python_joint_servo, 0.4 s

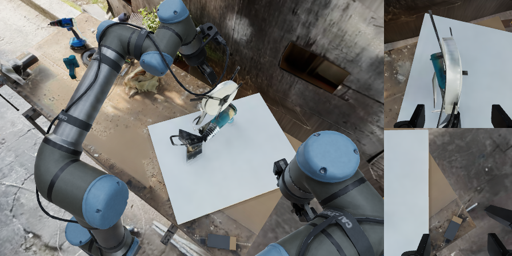R joints -32 -86 -60 -125 81 96, 355 -146 556, 14 -11 -98, -62 -79 0, 65. L joints -84 -102 -60 -93 74 31, 643 248 491, 29 -26 -92, -47 -88 11, 75. Camera 85 -30 1200, 42 26 -87, 53 -85 0
right.servo_j([-0.551, -1.500, -1.043, -2.173, 1.418, 1.680])
right.gripper.move(0.065)
left.servo_j([-1.458, -1.780, -1.045, -1.631, 1.297, 0.538])
left.gripper.move(0.075)

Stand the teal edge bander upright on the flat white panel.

finish()
